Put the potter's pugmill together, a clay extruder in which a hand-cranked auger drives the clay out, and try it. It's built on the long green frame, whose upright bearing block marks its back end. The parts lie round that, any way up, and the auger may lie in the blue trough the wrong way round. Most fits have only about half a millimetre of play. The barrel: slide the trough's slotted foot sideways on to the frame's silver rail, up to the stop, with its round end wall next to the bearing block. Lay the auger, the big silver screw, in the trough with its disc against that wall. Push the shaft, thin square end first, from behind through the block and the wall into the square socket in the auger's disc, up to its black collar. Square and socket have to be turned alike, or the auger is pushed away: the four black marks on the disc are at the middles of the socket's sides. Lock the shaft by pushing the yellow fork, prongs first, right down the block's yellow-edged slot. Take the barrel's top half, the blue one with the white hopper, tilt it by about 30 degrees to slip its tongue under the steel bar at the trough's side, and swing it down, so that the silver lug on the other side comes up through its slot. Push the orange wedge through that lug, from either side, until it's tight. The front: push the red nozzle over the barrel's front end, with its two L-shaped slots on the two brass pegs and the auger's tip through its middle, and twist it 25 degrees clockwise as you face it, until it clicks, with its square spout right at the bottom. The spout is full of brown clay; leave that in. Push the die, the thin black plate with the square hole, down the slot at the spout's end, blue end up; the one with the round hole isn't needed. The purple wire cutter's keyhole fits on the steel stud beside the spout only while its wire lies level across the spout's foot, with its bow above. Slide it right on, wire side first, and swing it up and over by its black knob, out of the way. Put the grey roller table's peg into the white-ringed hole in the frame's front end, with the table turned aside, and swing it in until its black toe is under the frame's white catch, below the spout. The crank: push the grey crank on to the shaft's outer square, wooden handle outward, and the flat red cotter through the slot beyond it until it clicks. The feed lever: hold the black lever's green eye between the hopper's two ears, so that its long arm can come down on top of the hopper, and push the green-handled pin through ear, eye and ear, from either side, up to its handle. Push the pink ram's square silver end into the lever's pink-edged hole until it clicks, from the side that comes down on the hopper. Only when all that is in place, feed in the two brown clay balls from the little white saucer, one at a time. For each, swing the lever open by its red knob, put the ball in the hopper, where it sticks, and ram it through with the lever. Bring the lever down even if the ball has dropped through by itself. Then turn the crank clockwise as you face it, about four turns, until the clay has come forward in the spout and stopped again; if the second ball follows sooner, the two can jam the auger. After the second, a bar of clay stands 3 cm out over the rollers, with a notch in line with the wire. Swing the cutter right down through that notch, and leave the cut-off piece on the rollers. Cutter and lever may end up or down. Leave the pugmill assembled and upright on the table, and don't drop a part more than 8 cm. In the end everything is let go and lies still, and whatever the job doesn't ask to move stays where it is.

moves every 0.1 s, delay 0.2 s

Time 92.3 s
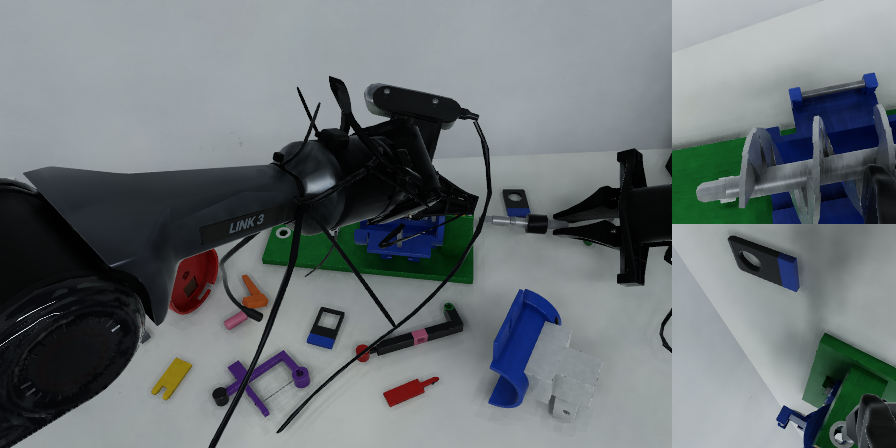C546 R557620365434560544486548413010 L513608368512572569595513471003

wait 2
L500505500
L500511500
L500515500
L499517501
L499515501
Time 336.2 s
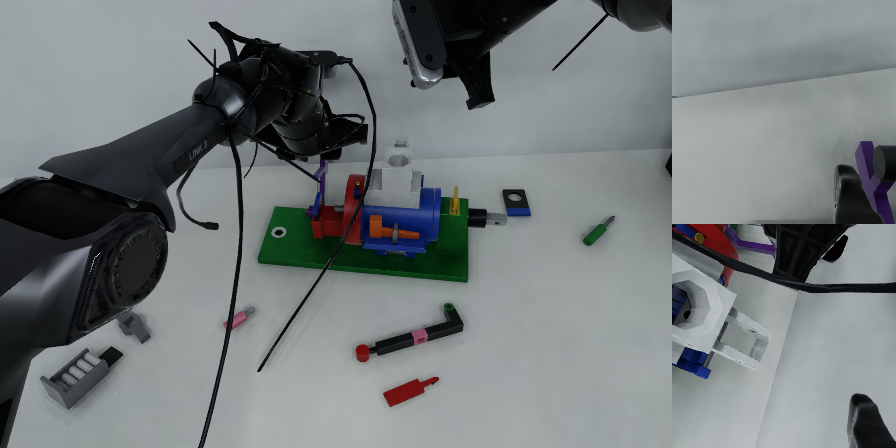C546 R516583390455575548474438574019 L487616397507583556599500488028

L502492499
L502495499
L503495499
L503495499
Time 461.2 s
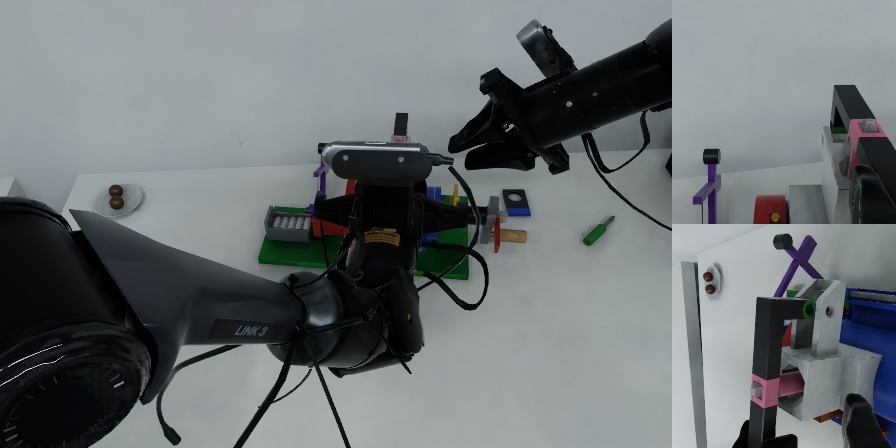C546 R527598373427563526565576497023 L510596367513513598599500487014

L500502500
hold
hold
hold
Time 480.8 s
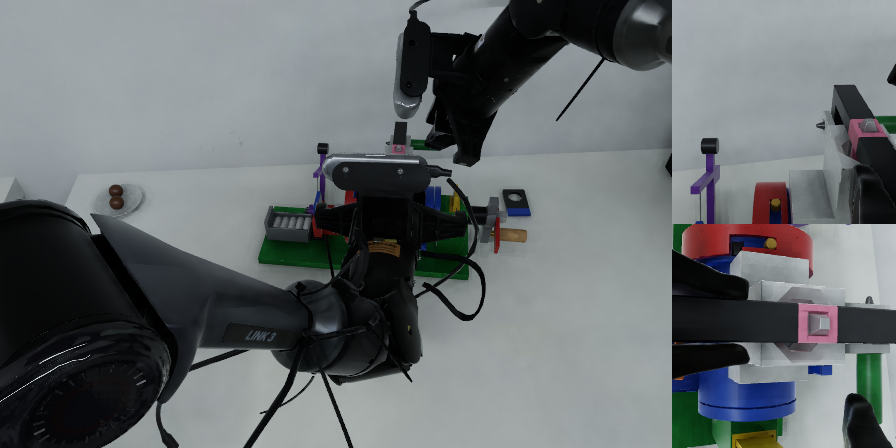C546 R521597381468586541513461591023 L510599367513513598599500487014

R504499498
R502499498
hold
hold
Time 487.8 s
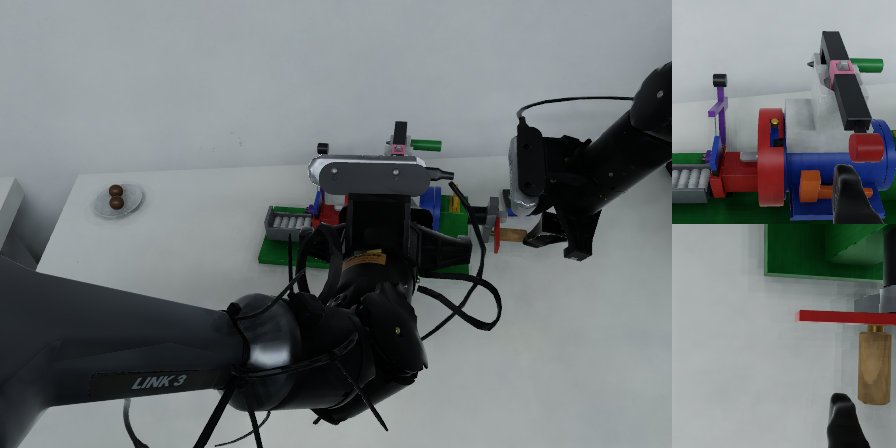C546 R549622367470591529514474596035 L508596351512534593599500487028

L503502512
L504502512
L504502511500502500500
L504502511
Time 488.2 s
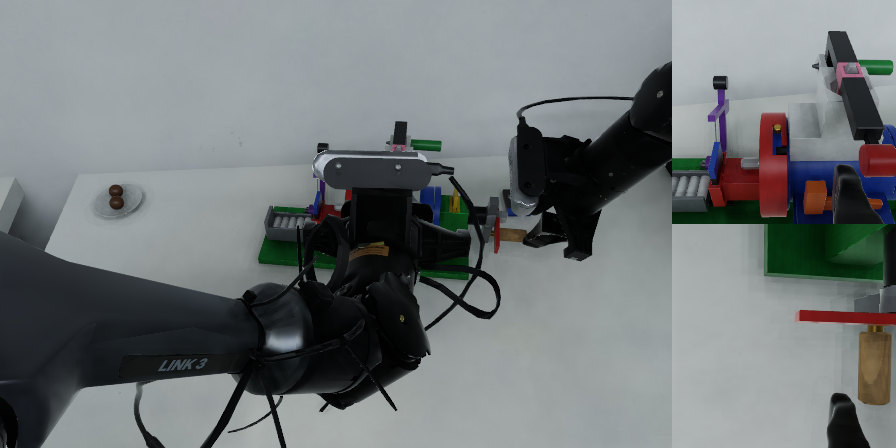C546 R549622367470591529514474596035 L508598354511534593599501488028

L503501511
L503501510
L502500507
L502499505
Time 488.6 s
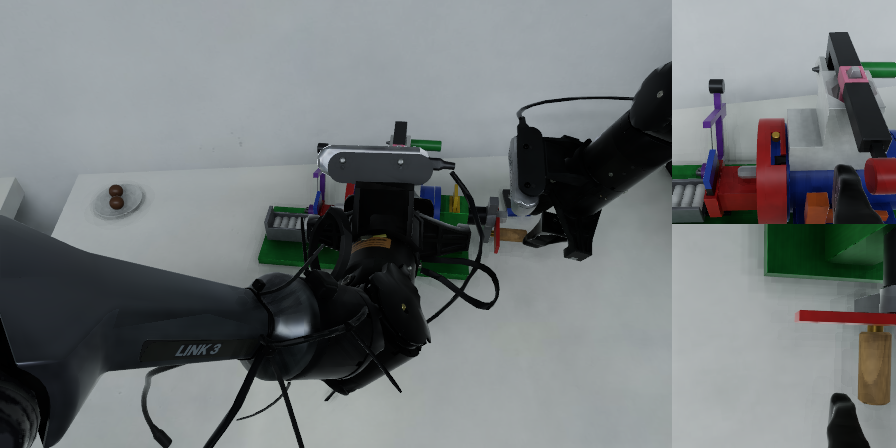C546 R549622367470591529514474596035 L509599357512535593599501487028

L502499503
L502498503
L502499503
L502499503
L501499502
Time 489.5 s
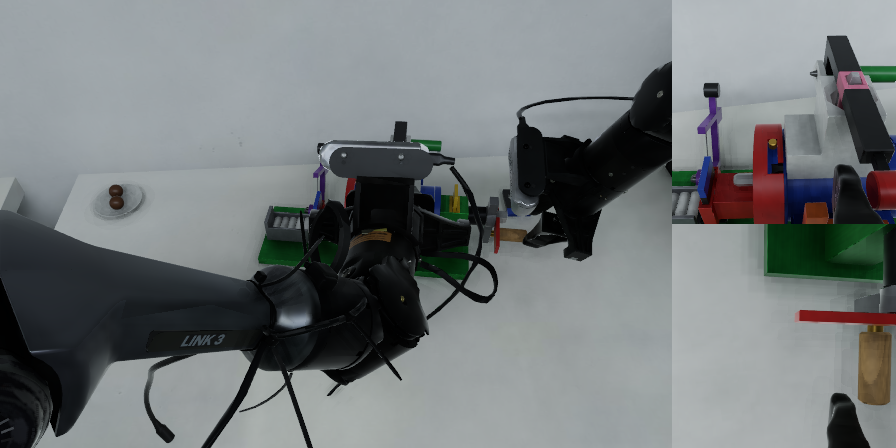C546 R549622367470591529514474596035 L509599358513535593599501486028

L500499500500500500490
L500499500500500500490
L500499500500500500492
L500500500500500500493
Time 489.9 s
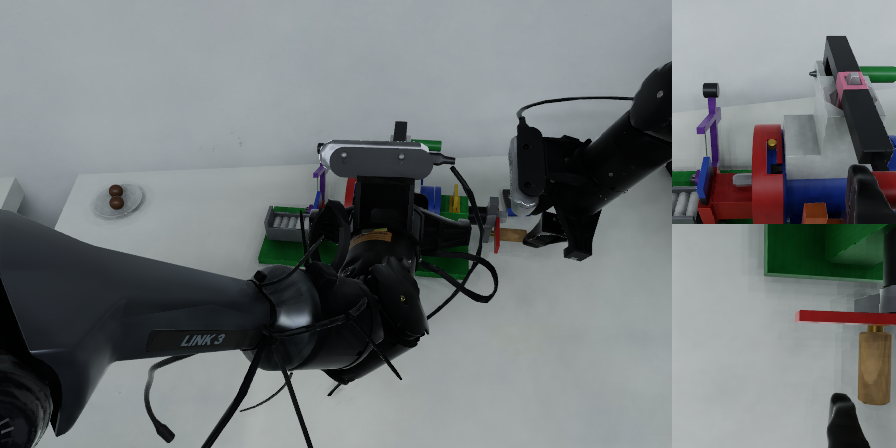C546 R549622367470591529514474596035 L510599358513535593599500486015

L500500500500500500495
L500500500500500500495
L500500500500500500505
hold
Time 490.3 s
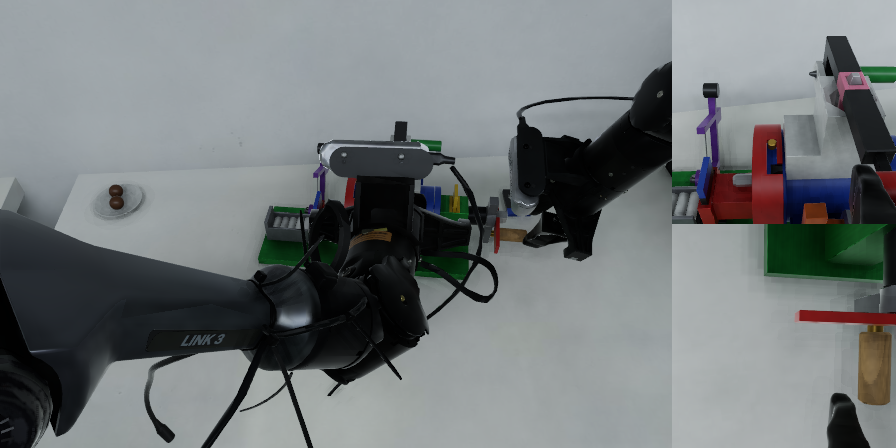C546 R549622367470591529514474596035 L510599358513535593599500486014

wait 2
L500494501502500500500
L500487503503500499500
L501474508507500499500
L501462513510500499500
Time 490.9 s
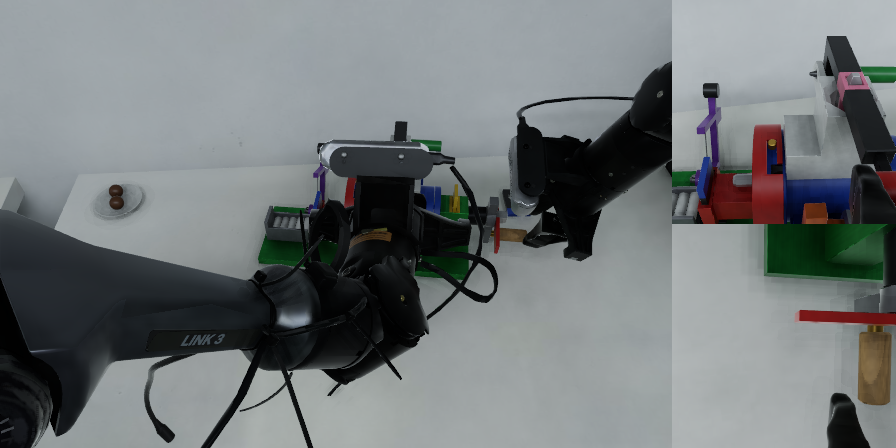C546 R549622367470591529514474596035 L510599359513535593599500486014

L502454520513499498500
L502452525514500498500
L503458530513500499500
L504464532512500499500
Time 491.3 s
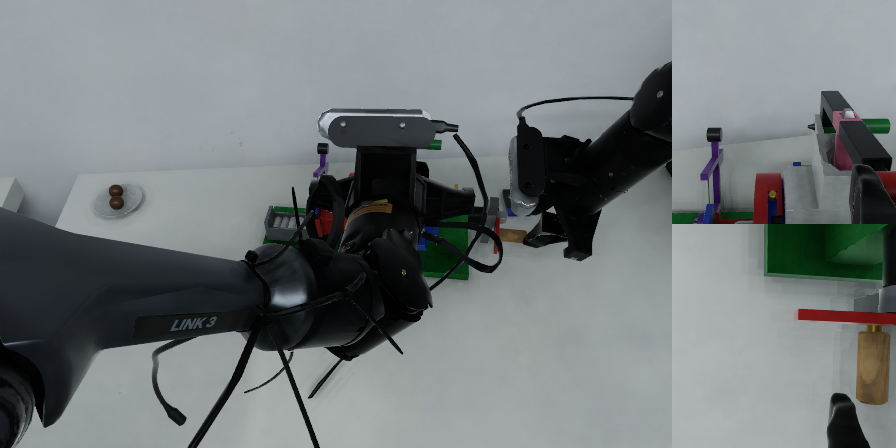C546 R549622367470591529514474596035 L510589363513526596599500487014

L506472535512500500500
L507475538513500500500
L507481541513501499500
L507486542513501499500
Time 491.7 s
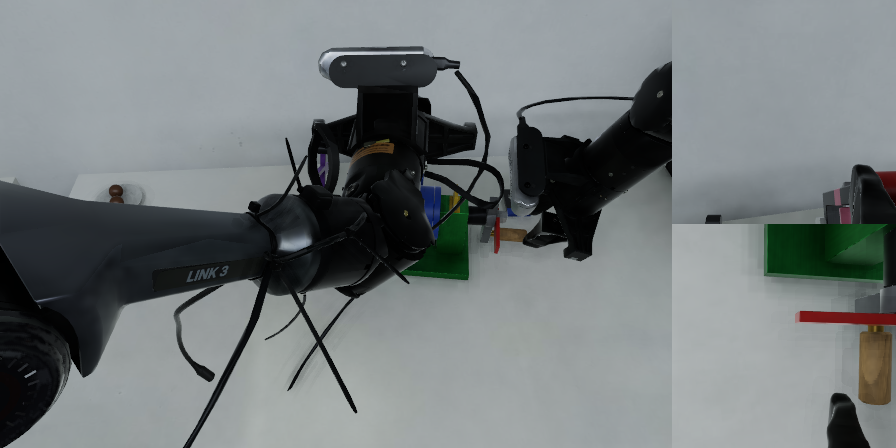C546 R549622367470591529514474596035 L511578375513513598599499487014

L507493540512501498500
L507498537511500498500
L505500527509500498500
L504501519507500499500
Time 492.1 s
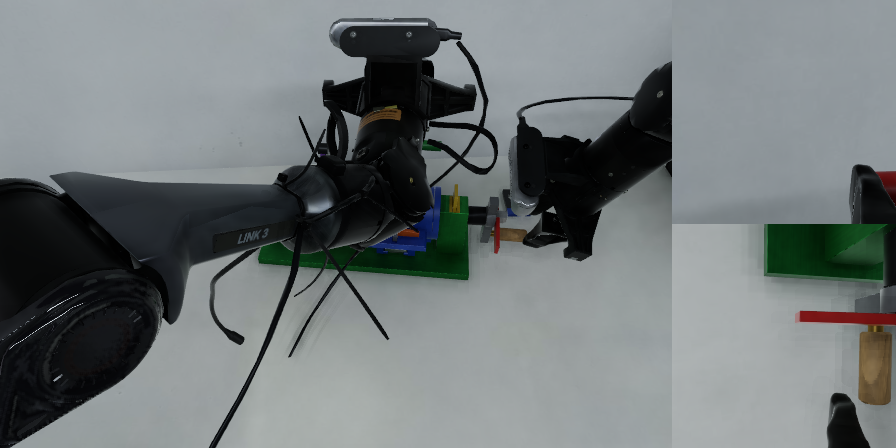C546 R549622367470591529514474596035 L514575389514500599599501486014

L501500509504500499500
L501499504
hold
hold
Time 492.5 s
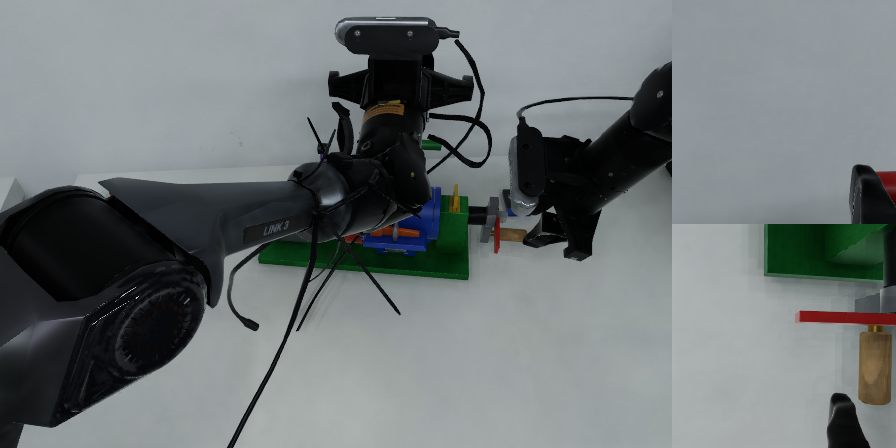C546 R549622367470591529514474596035 L515576395514494599599501486014

hold
L500499500501499499516
L500499500501499499516
L499499500501500500510
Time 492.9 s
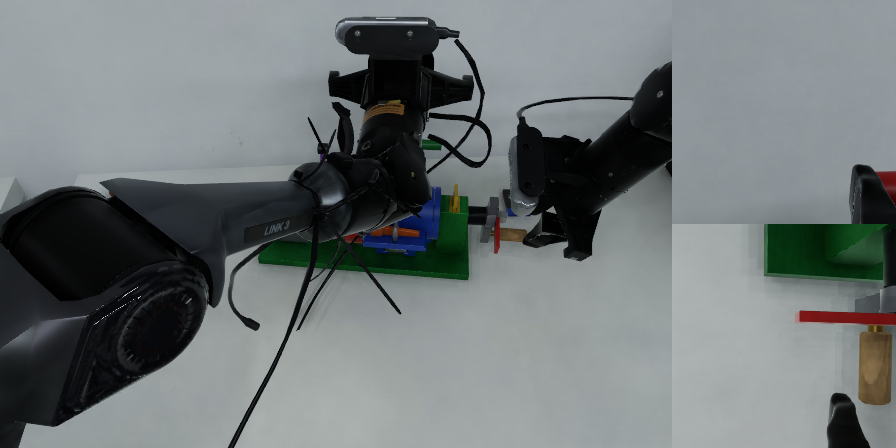C546 R549622367470591529514474596035 L515576396514494599599500486016

hold
hold
hold
L498502494
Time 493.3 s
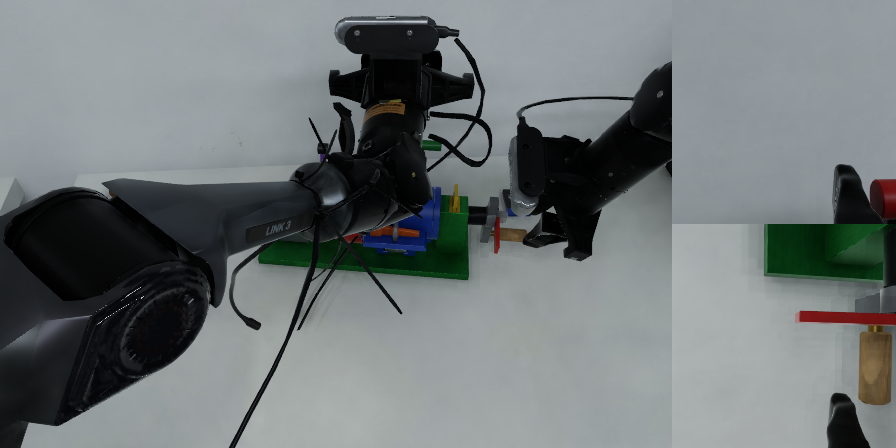C546 R549622367470591529514474596035 L515576396514493599599500486028

L497502489
L498501490
L500498489
L501497488
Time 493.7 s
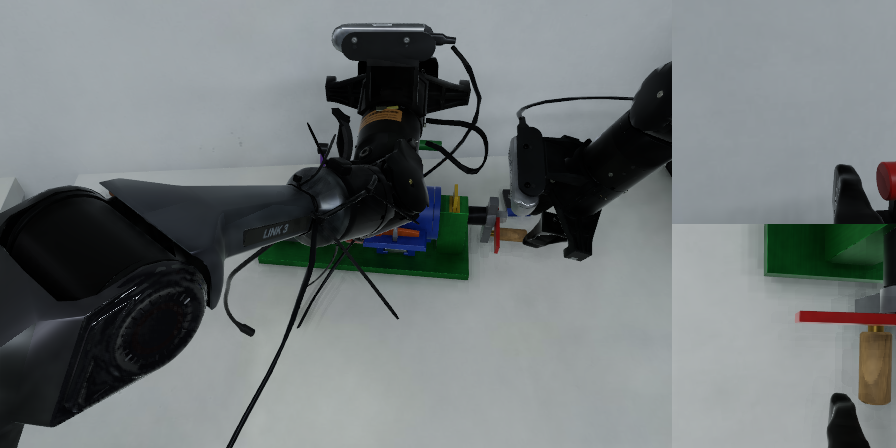C546 R549622367470591529514474596035 L513577395513494599599501487028

L501497487
L501498488
L501497488499501500500
L501498488
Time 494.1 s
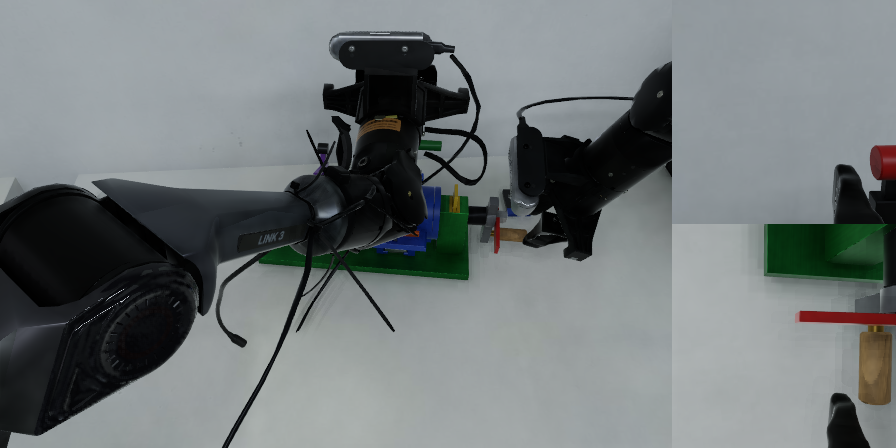C546 R549622367470591529514474596035 L513578392513494599599501487028

L501497491
L501498494
L501498496
L501498497
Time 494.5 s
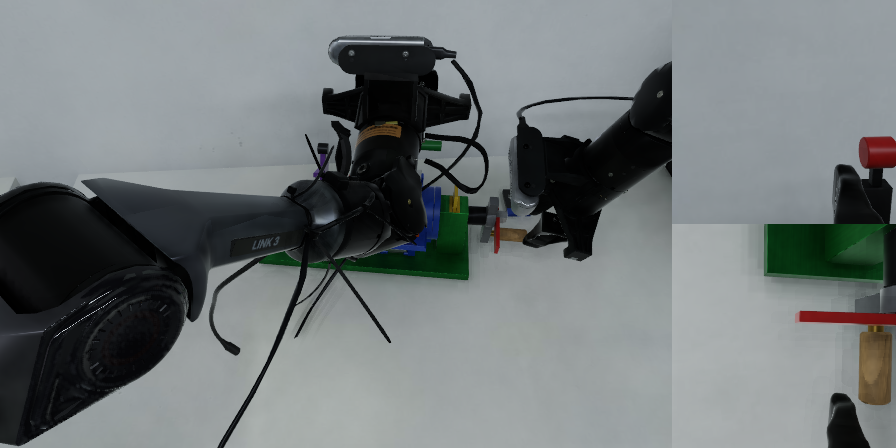C546 R549622367470591529514474596035 L513577389514494599599501486028

L501498497
L501498497
L501498497
hold
hold
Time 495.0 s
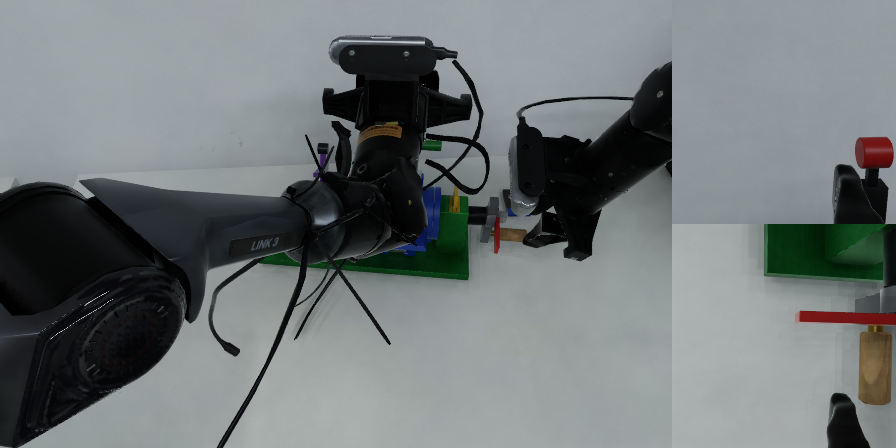C546 R549622367470591529514474596035 L513577389514494599599501486028

hold
hold
hold
hold
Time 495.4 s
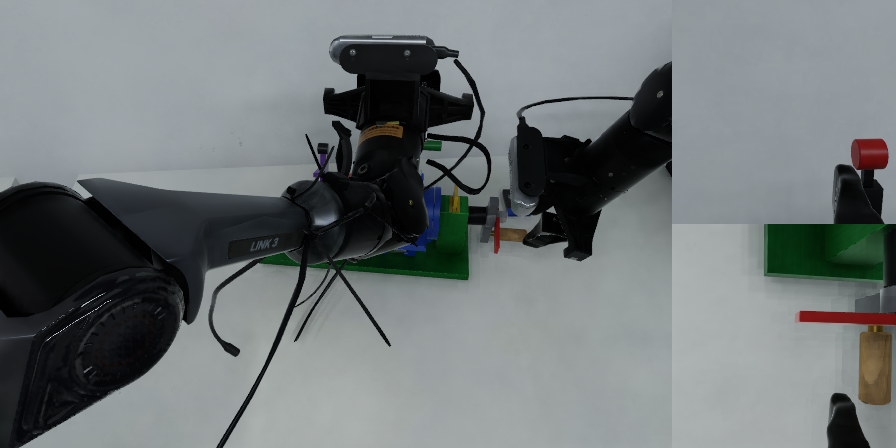C546 R549622367470591529514474596035 L513577388514494599599501486028

L490499495499503499500
L481498490497505498500
L464503492490512496500
L450509499484517494500
L453520500479519494500
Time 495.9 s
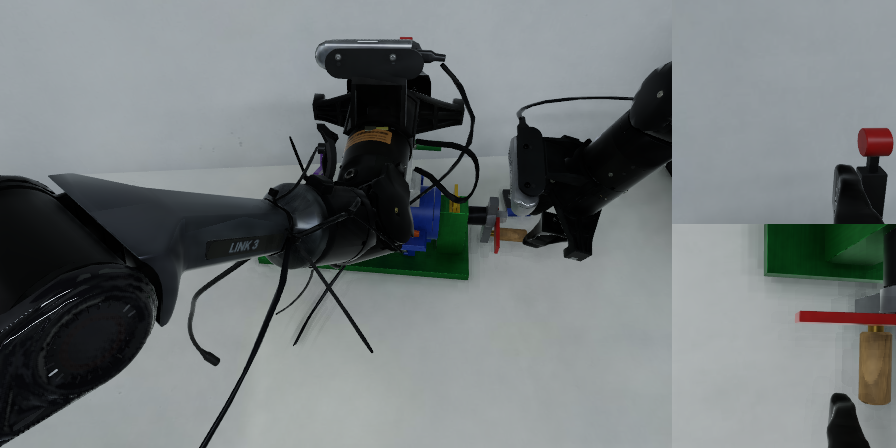C546 R549622367470591529514474596035 L510577385517497598598498483028

L463528497476519495500
L480533490476517497500
L489535486477515498500
L480540488476508501500
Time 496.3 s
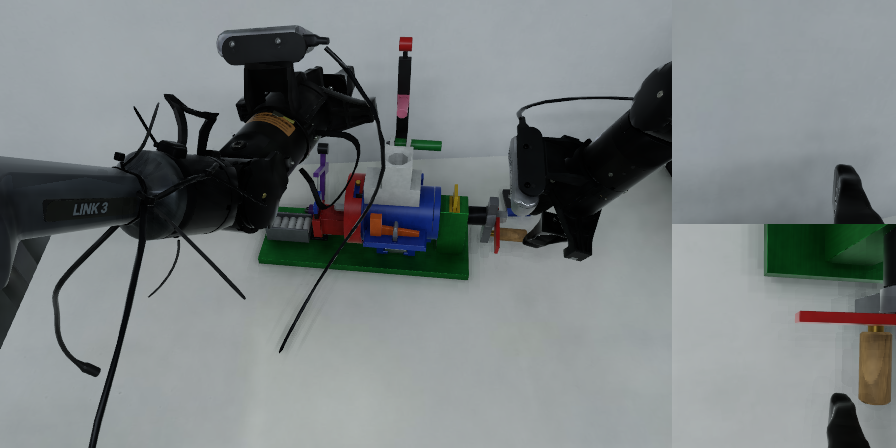C546 R549622367470591529514474596035 L494581385535515592593483467028

L468544491474503503500
L448546498475493505505
L435545503476487507505
L426541507480481508500
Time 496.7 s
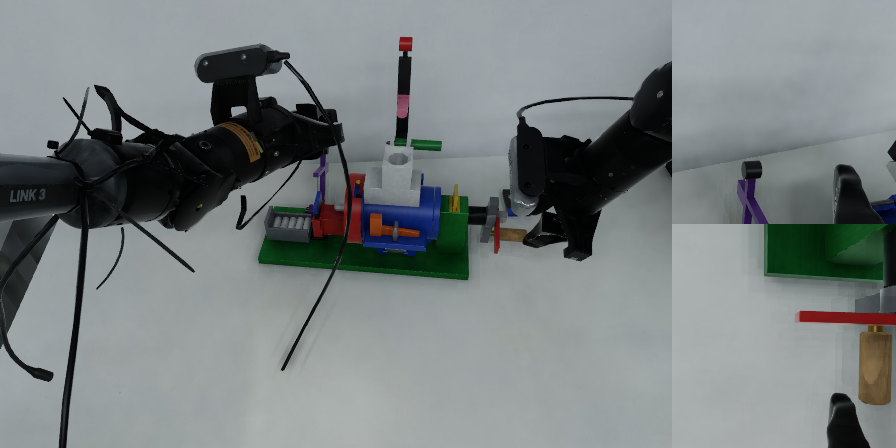C546 R549622367470591529514474596035 L488592380544537582589472465029

L422536510483478508500
L420534510485476508500
L420536509485475508500
L421539508484475508500
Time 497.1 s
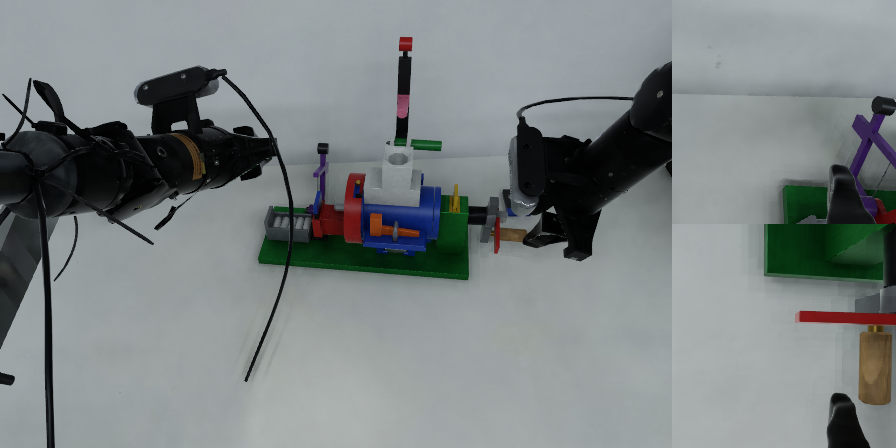C546 R549622367470591529514474596035 L466604382526556579595472489033

L422541507484476508500
L423538508486477510500
L423535509488478511500
L433526511493482513500
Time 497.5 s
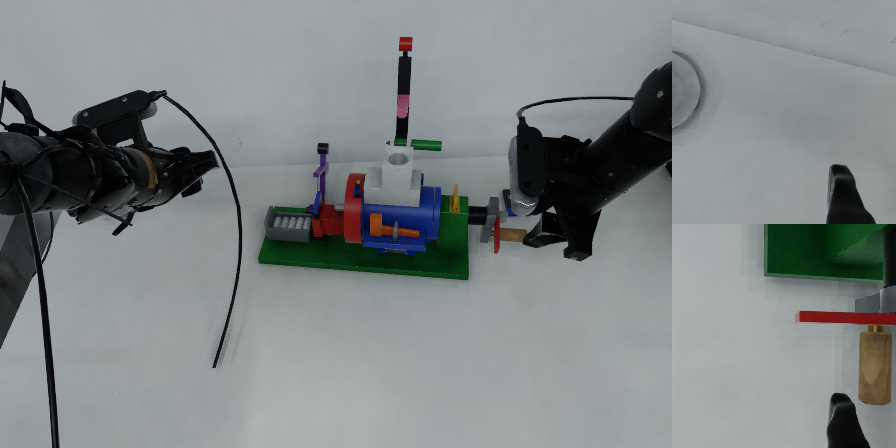C546 R549622367470591529514474596035 L442615383500569572596480518033

L442518513497487514500
L458511512500492513500
L468507511500495511500
L479504507500497508500
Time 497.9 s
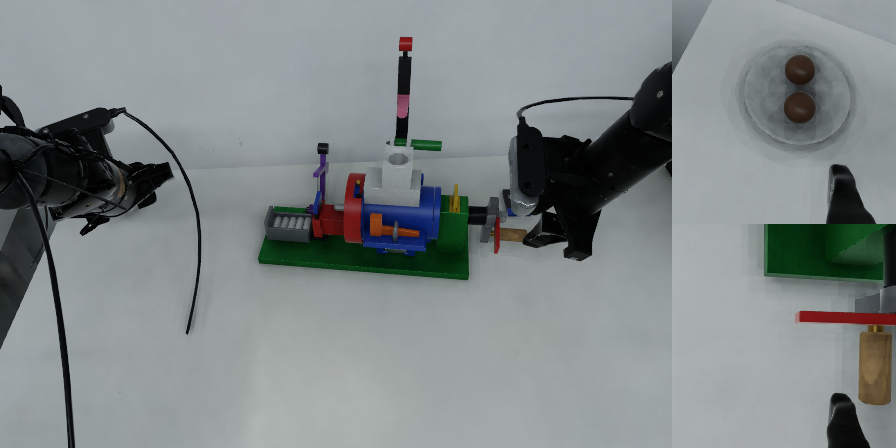C546 R549622367470591529514474596035 L423623386480573565593493536033

L485502504500497505500
L488501502500497504500
L490501502500498503500
L490502502499498503500
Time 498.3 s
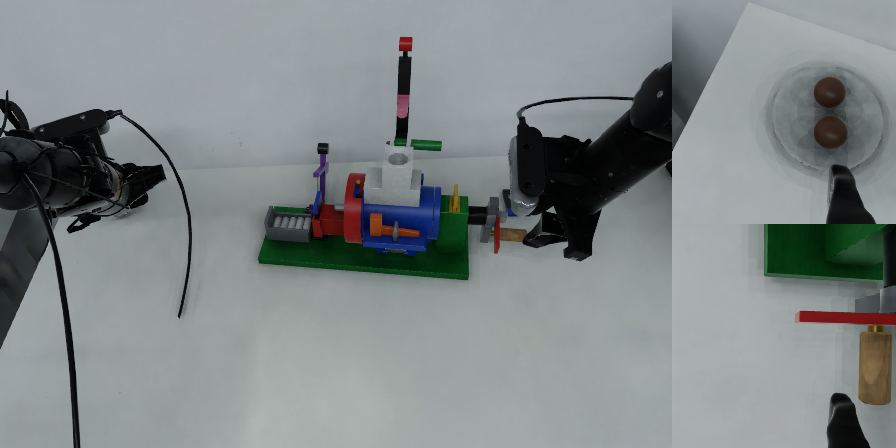C546 R549622367470591529514474596035 L420624388475571566593497538033

L491502502499498503500
L492502501
L494501500
L497500500
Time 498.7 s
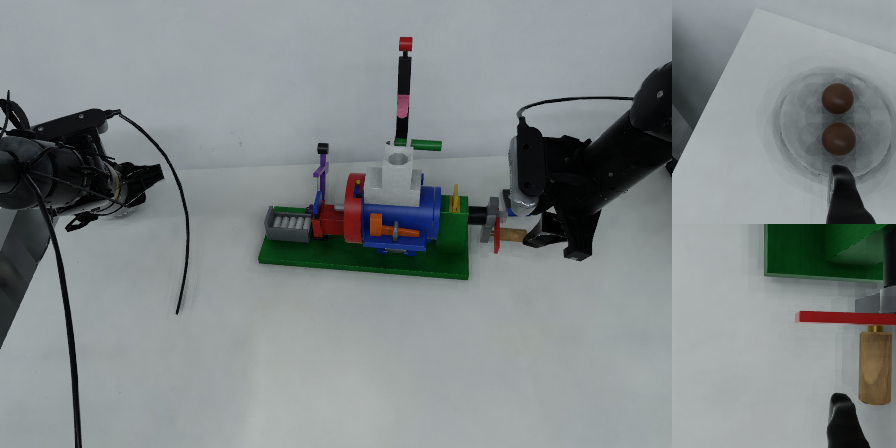C546 R549622367470591529514474596035 L418625388473571565592499539033

hold
hold
hold
hold
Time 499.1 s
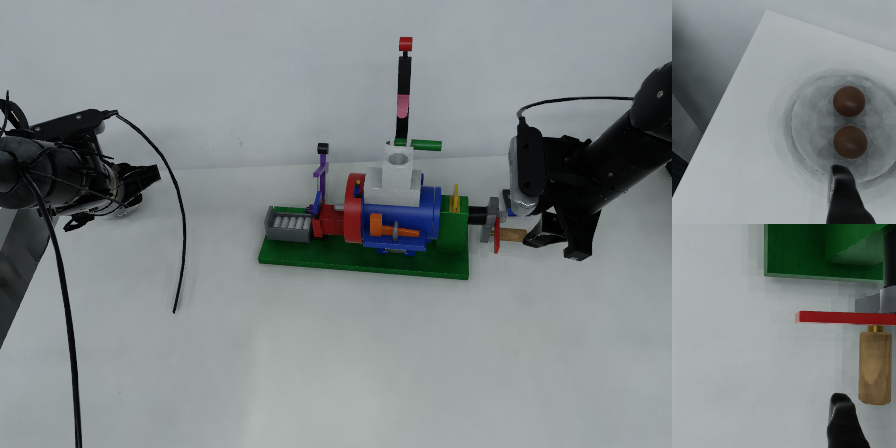C546 R549622367470591529514474596035 L417625388472571565592500539033

L498506506
L495511511
L495511509
L496510509
L497509509
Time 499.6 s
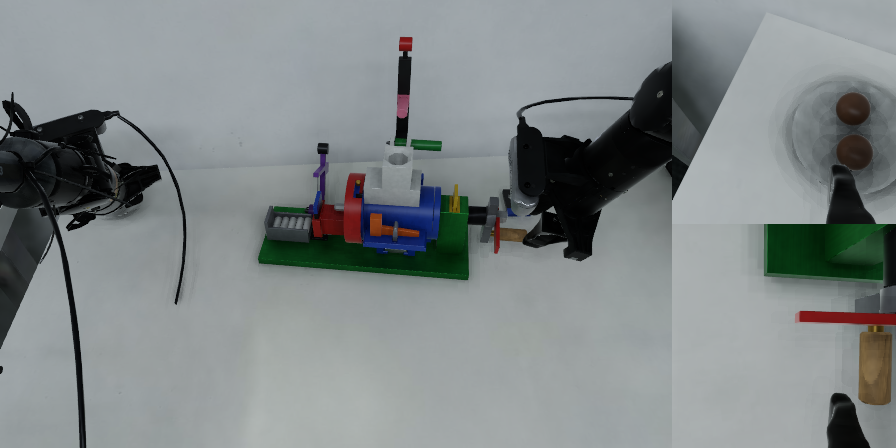C546 R549622367470591529514474596035 L416627390471571565592501540033

L498508510501502500500
L498507508
L500504506
L501503506
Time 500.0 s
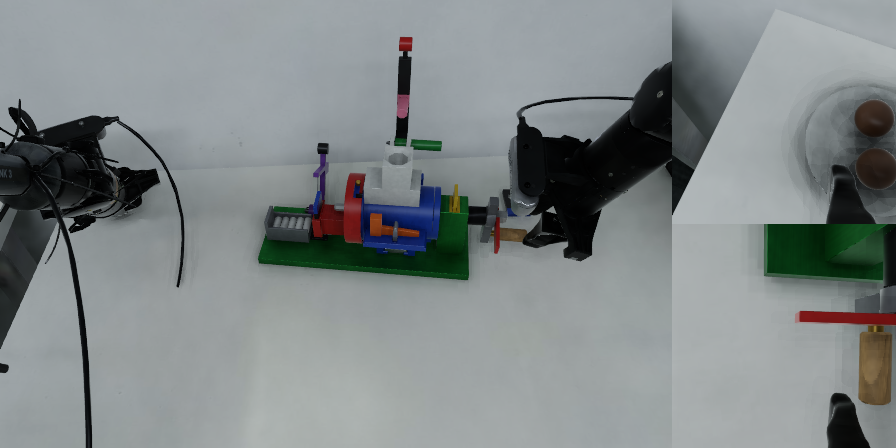C546 R549622367470591529514474596035 L414630392470571564591502541033

L502503507
L501504508
L501505508
L501503505
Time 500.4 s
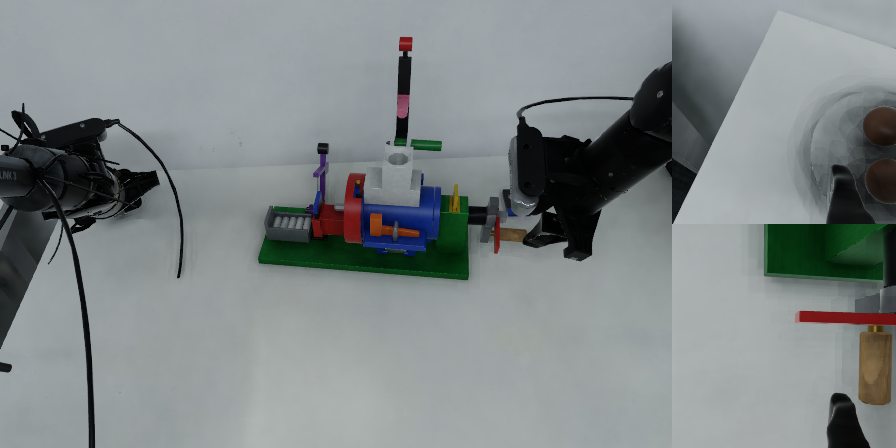C546 R549622367470591529514474596035 L413632394470571564591502541033

L502502503
L503500502
L503499502
L503499502
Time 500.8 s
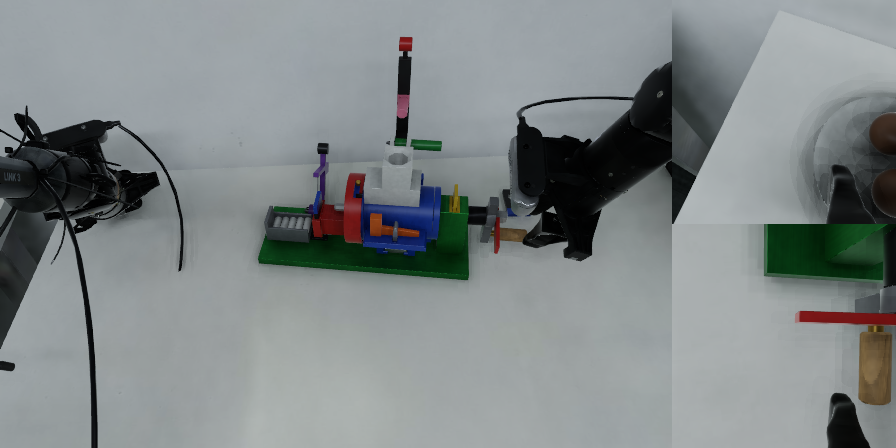C546 R549622367470591529514474596035 L413633395470571564591502541033

L503499502
L503499502
L502499501
hold
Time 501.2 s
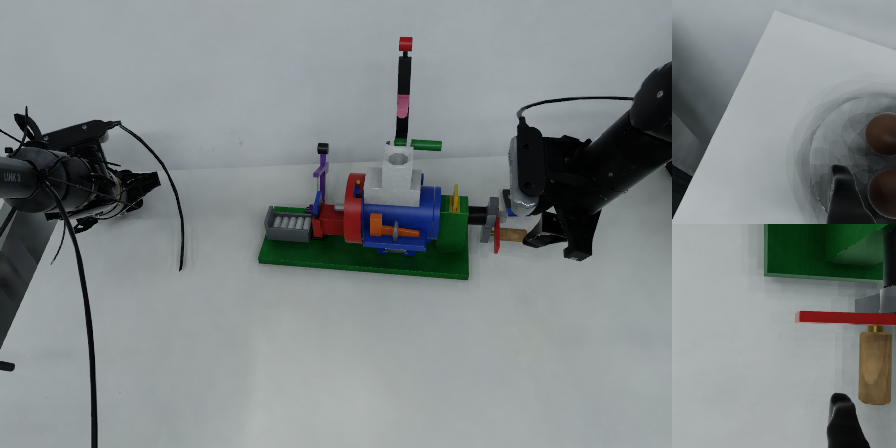C546 R549622367470591529514474596035 L413633395471571564592501540033

hold
L500500500500500500467
L500500500500500500467
L500499500500500500481
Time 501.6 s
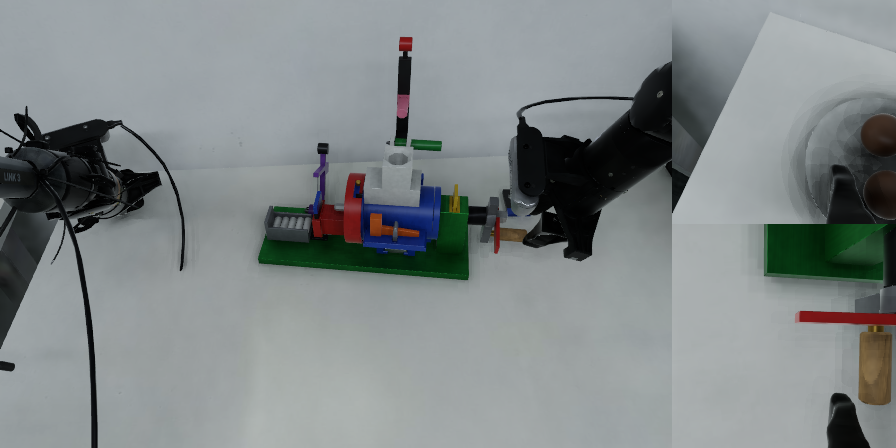C546 R549622367470591529514474596035 L413633395472571565592501539026

L500499500500500500482
L500500500500500500482
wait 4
R505494499500501500500 L500495500
R509489499500502500500 L500490500
R523493502500507498500 L500483500
R536497506500511497500 L500476500
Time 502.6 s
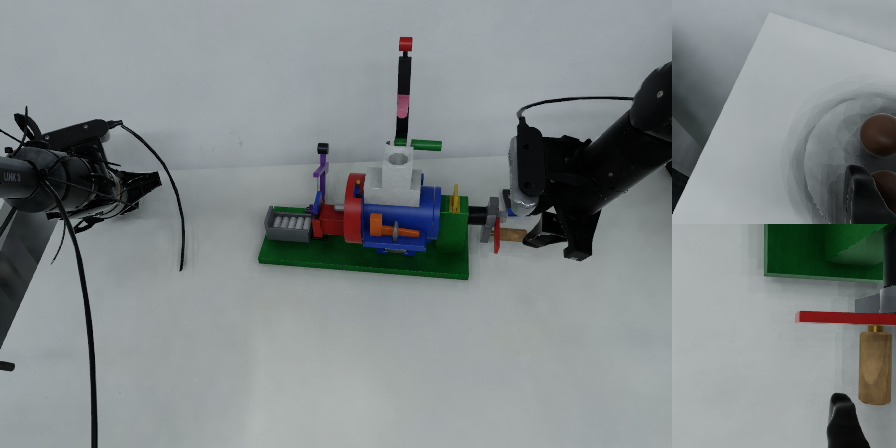C546 R550622367470591529514474596035 L413633395472571565592502539019

R542501507499511498500 L515465504503501501490
R540503507500509500500 L529457506505503502490
R530502505500506501500 L548457507505506502490
R521503503500504501500 L565460507505509502490
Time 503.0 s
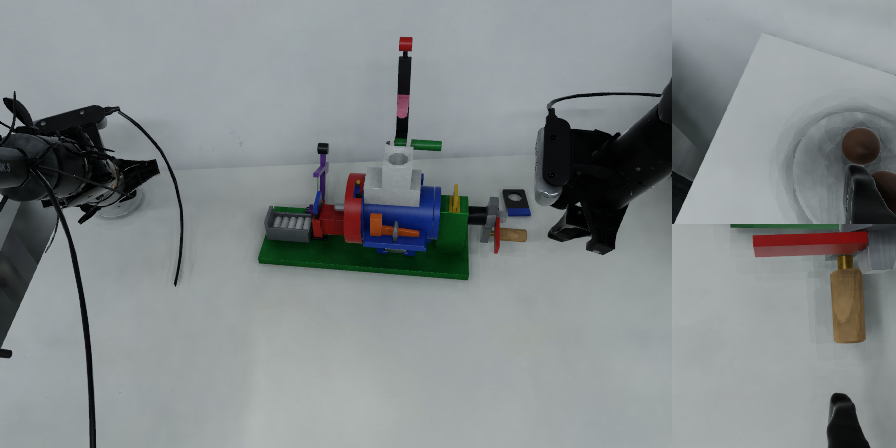C546 R559621368474591531523474594035 L415627396473570566593501538019

R511502501 L572465504504510502490
R505501501 L573469501503510502490
R502501500 L572470497502510501490
L571470494502509501490
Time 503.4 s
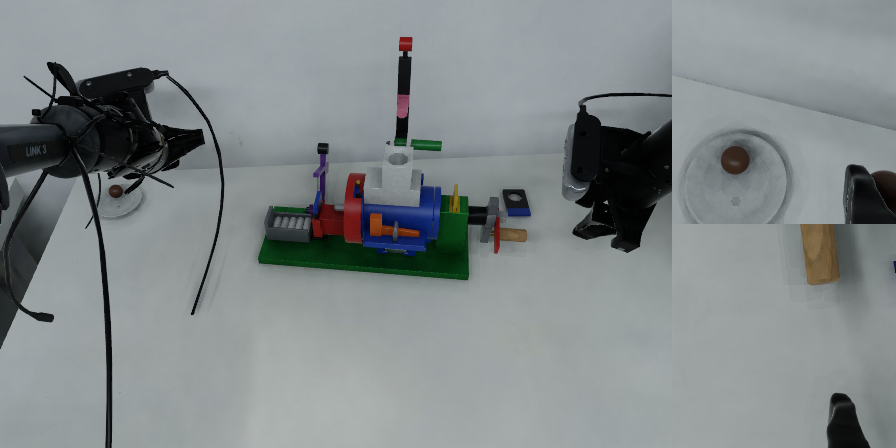C546 R565622369475591533528474593035 L435615399478566572596502528019

R502501500 L570469490502509500490
R502501500 L570468487502509500490
L569467482502510500490
L569467479502510500490
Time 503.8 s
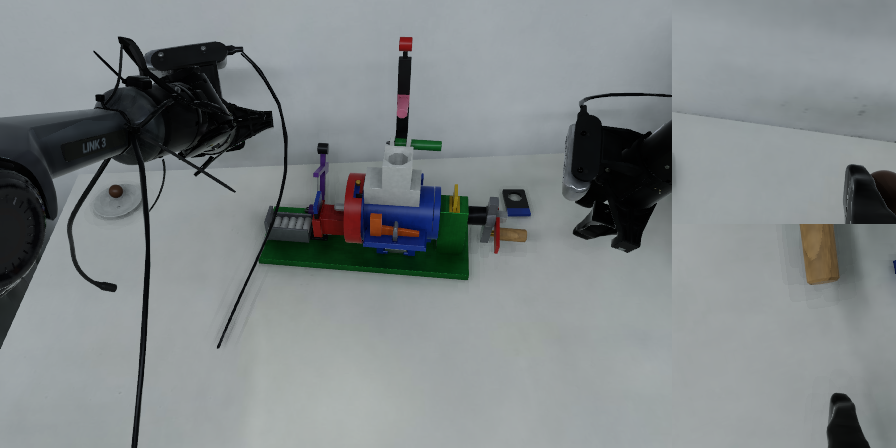C546 R566622370475591533528475593035 L458607398485564575598503517019

L567467475502510499490
L566467472501510499490
L564468467501510498490
L563469464500510498490
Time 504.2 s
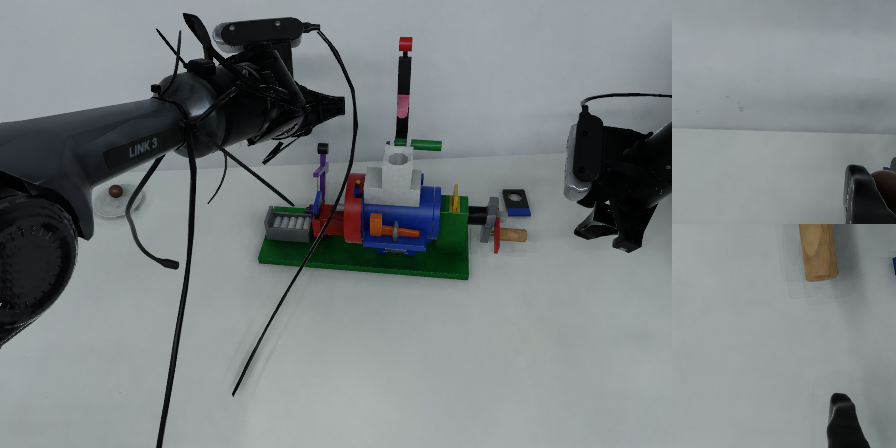C546 R566622370475591533528475593035 L481598392495563578600502505019

L560475461499511498490
L557480460499511499490
L542493468498508500490
L529502476498505500490
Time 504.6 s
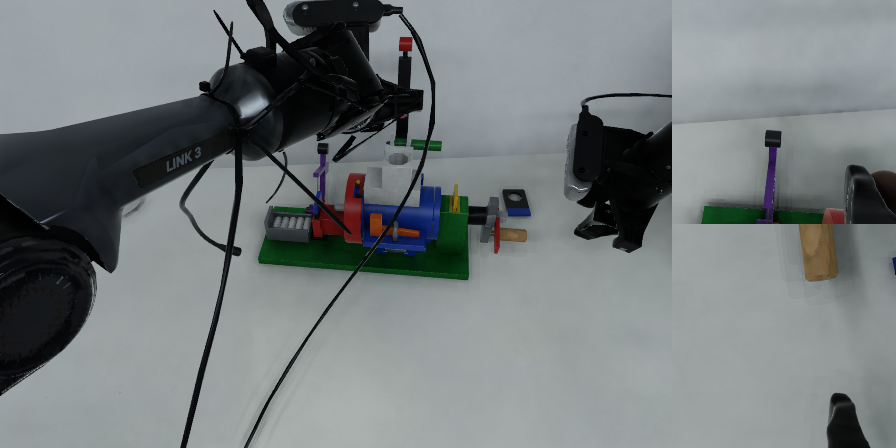C546 R566622370475591533528475593035 L502590382505563578600501493019

L514508487498502500490
L506513494
L501515497
L501517497
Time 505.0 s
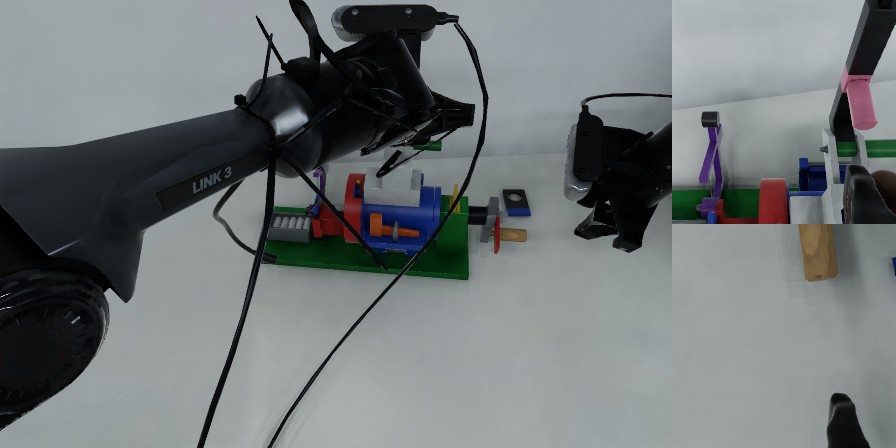C546 R566622370475591533528474593035 L511589375510563577599500487019

L502513497
L502508498
L502505498
L502505497
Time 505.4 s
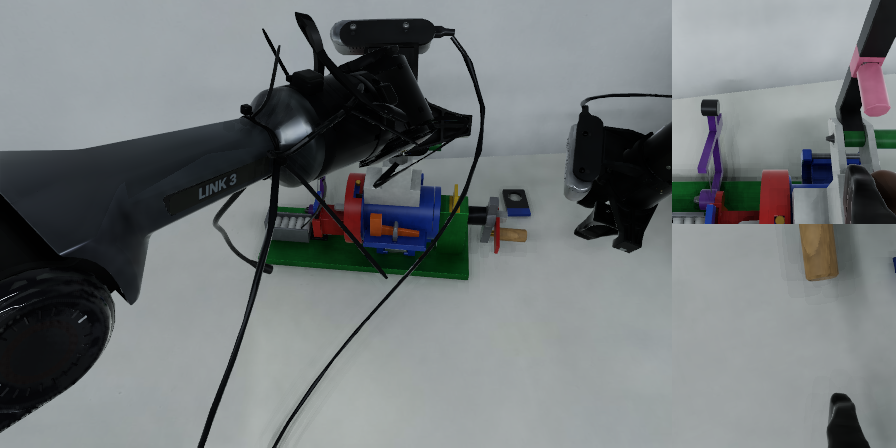C546 R566622370475591533528475593035 L511592375510564576599500488019

L502505497
L502505497
L502503498
L502502498
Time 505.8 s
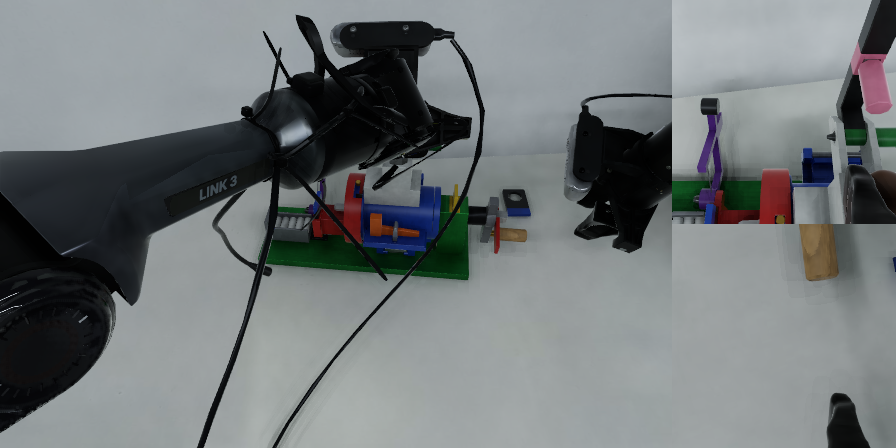C546 R566622370475591533528475593035 L511593375510564576599500488019

hold
hold
hold
hold
